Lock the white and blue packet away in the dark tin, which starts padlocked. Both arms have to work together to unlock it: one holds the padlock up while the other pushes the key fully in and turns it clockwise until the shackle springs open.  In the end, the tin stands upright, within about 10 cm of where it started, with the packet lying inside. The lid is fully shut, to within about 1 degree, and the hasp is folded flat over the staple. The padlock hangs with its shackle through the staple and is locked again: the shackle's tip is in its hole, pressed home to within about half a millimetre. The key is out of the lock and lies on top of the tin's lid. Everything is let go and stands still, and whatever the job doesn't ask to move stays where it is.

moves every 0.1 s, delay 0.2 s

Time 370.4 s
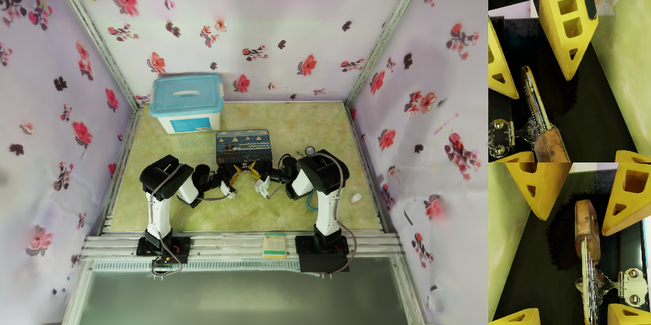C560 R501724372409523536482403517029 L495722363583525551480597485035

R495491494503496502500 L503489495503502497500
R495491494503496502500 L503489495503502497500
R495491494503496502500 L503489495503502497500
R495491494503496502500 L503489495502503497500
R495491494503496502500 L503489495502503497500
R496492495503496502500 L503489496503502497500
R497492496503496502500 L503489497503502497500
R498492497503497502500 L503489497503502497500
R498493497503497502500 L503489497503502497500
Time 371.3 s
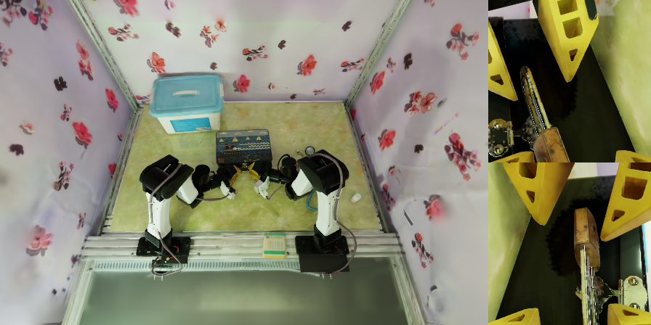C560 R501724371409523535482403516029 L494722363583525551480597485035

R498493497503497502500 L503489497503502497500
R498494497502497502500 L503489497503502497500
R498495496502497501500 L503489498503502497500
R498495496501497501500 L504489499503502497500
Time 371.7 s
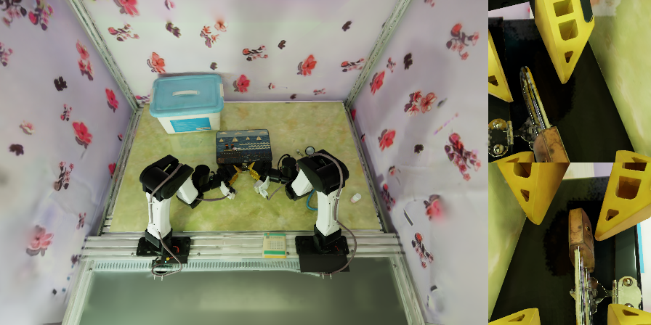C560 R501723371409522535482403515029 L494722362583525551479597485035

R498495496501497501500 L504489499503502497500
R498495496501497501500 L504489500503502497500
R498495497501497501500 L504489500503502497500
R498495496501497501500 L504489500503502497500
R498496497501498501500 L505489500503502497500
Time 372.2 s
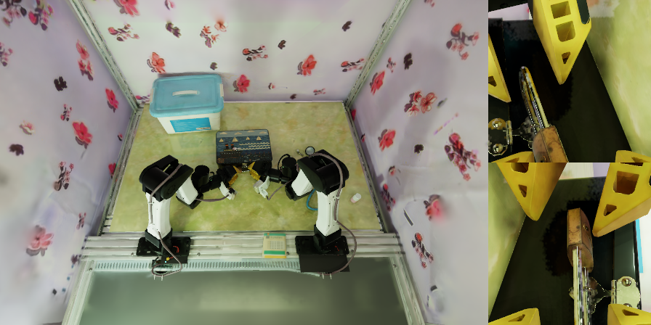C560 R500723371409522535483403515029 L494722362582525550479597485035

R499496497 L505489500503502497500
R499496498 L504489500503502497500
R499495498 L504489500503502497500
R499495499 L504489500503502497500
R499495498 L504489500503502497500
R505493493499498502500 L498488494501501496500
R512492488497499503500 L492487488499500495500
R518487484494500504500 L486485483495499494500
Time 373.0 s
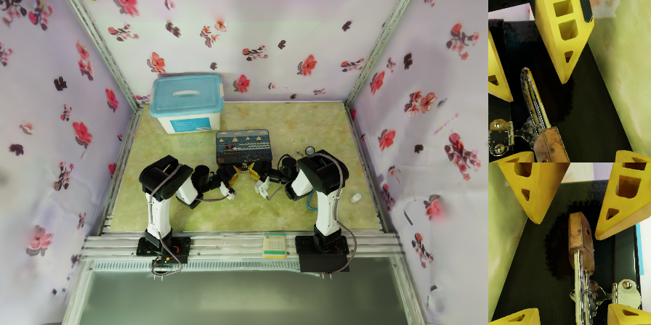C560 R500723370409522534482403515029 L494722362583525550480597485035

R521481486493501506500 L483483484492498492500
R524475488489502508500 L481478486489497490500
R525474487485502508500 L480478485485496489500
R524476486482501508500 L480481484481496489500
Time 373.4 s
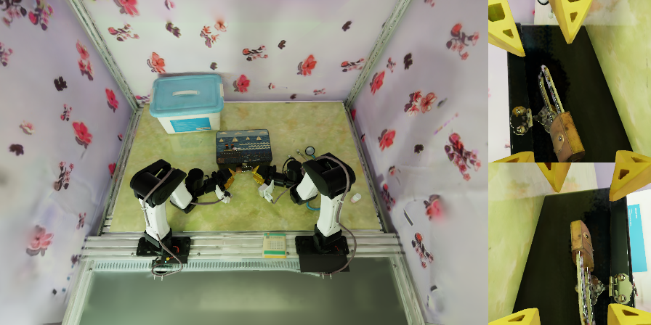C560 R505722365408522533484404521029 L490719357583524550483597482035

R522480484479501507500 L481486483478496490500
R516492487480500505500 L487497487480498493500
R510502489482499502500 L492507490483499496500
R505508492486499501500 L497515493485500499500
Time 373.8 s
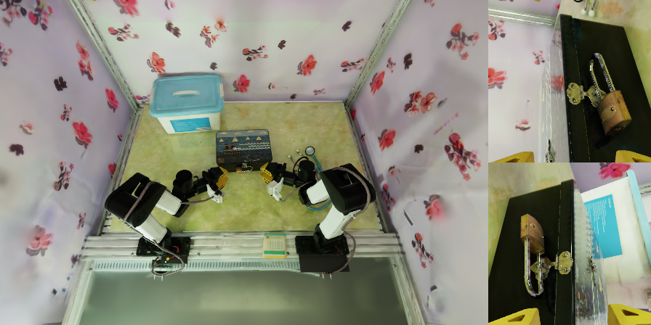C560 R512711363408517535494405530029 L483707353583518552496596474035

R504509494489499500500 L497515495488500500500
R504506496492499500500 L498509497491500500500
R504504497494499500500 L498507499494499500500
R504502498495500500500 L499506499495499500500
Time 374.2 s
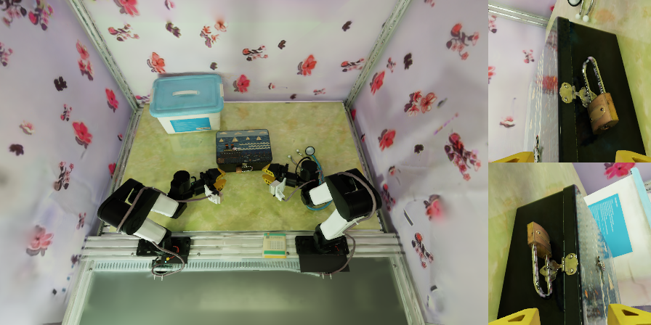C560 R514710360407518533497409540029 L481707351584520551500593464035

R503501498496500500500 L499507499495499500500
R503502498496500500500 L499507499495499500500
R503503498496500500500 L500506500495500500500
R503504498496500500500 L500506500496500500500
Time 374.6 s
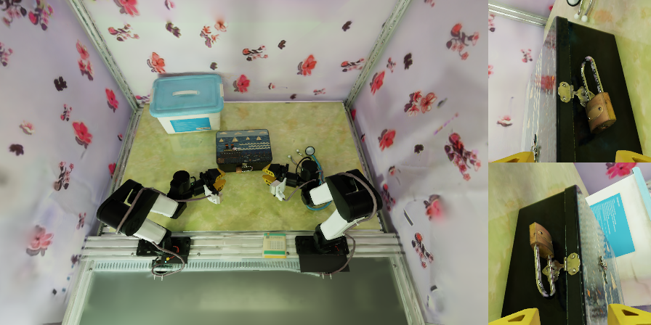C560 R514710360407518533497409542029 L481707351584520551500593463035

R503503498496500500500 L500505500496500500500
R503503499497500500500 L500506500496499500500
R503503499 L500506501496499500500
R503503499 L500506500496499500500
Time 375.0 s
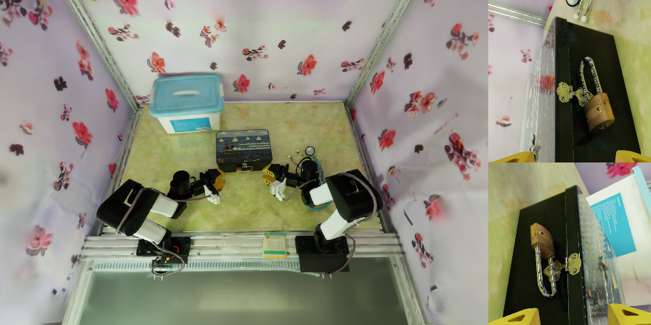C560 R515711360407519533497409542029 L481707351584520550500593462035

R503503499 L500506500496499500500
R503502499 L500506501496499500500
R502502499 L500506501496499501500
R502502499 L500505501496500501500
R502502499 L500505501496499501500
R502502499 L500504501497499500500
R502502499 L500504501
R502502499 L500504501
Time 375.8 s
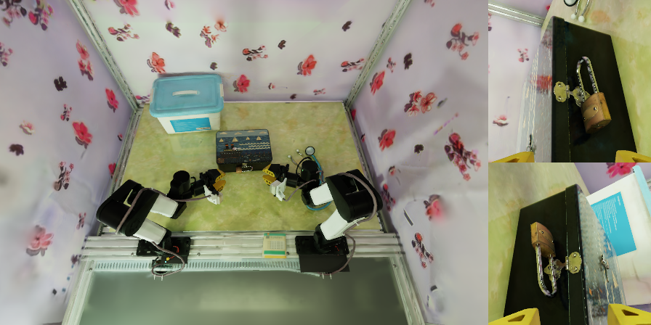C560 R515711360407519533497410543029 L480708350584521550500592461035

R502502499 L500504501
R502502499 L500504501
R502502499 L500504501
R501502499 L500504501
R500502499 L500504501
L500504501
L500504501
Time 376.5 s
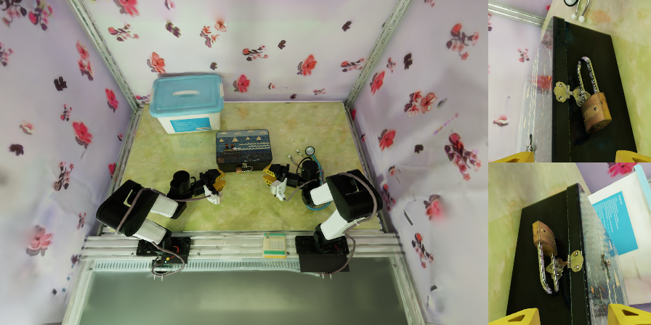C560 R515711360407519533497410544029 L480708350584521550500592461035

L500504501
L500504501
L500504501
L500504501
L500504501
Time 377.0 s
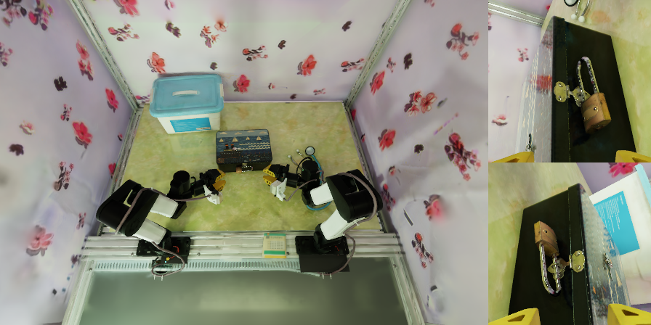C560 R515711360407519532497410544029 L480707350584521550500592460035

L500504501
L500504501
L500503501
L500502501
hold
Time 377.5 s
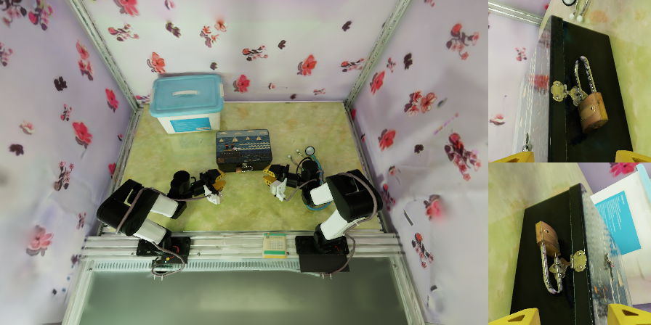C560 R515711360407519532497411545029 L480708350584522550500591459035

hold
hold
hold
hold
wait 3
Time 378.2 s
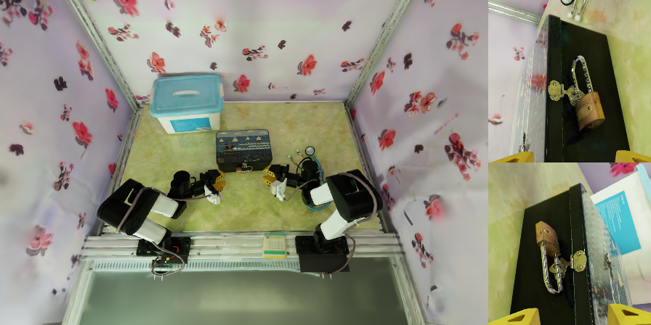C560 R515711360407519532497411545029 L480708350584522550500591459035

hold
hold
hold
hold
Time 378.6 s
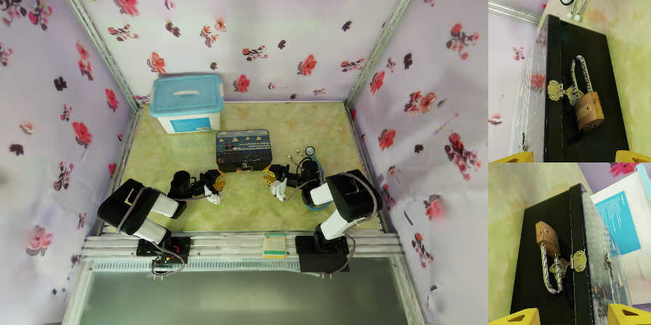C560 R515711360407519532497411545029 L480709350584522550500591459035

done
